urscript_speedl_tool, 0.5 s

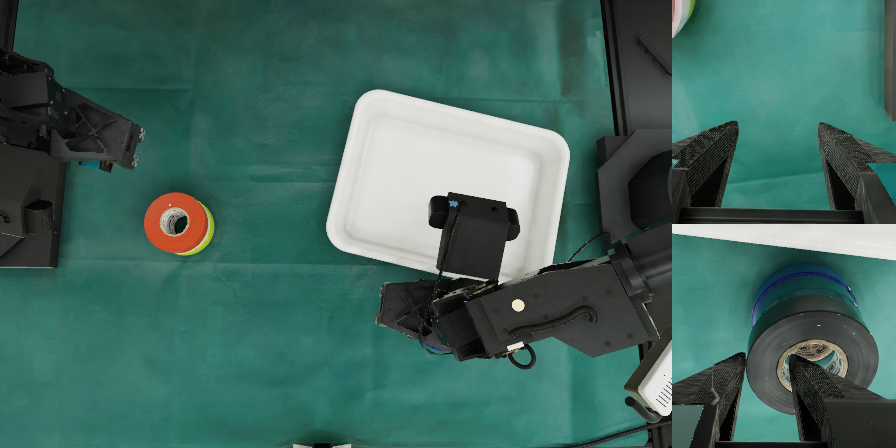R 137 601 -13, -1 100 -1, 98 1 -17, 23. L -266 579 179, 0 100 0, -98 0 20, 42. Camera 676, 3 99 16, 100 -3 0

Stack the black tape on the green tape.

speedl(in_tool([0.000, 0.000, 0.001, 0.00, 0.00, 0.00]), a=5) # right
rq_move(217) # right
speedl(in_tool([0.000, 0.000, 0.000, 0.00, 0.00, 0.00]), a=5) # left
rq_move(92) # left
